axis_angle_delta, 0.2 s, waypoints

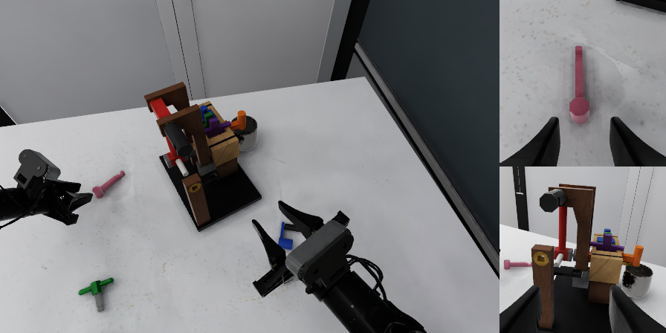R 278 -120 222, 88 46 -10, 47 -88 8, 44. L 485 263 59, 50 -50 -70, -72 -69 -2, 36. Camera 81 -54 646, 57 -9 -81, -16 -99 0

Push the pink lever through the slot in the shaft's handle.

right position: 0.0 -0.7 0.1; rotation: 0.85 -0.37 0.37 2.9; gripper: 4.5
left position: -0.1 0.6 -1.0; rotation: -0.05 0.60 0.80 1.7; gripper: 3.6
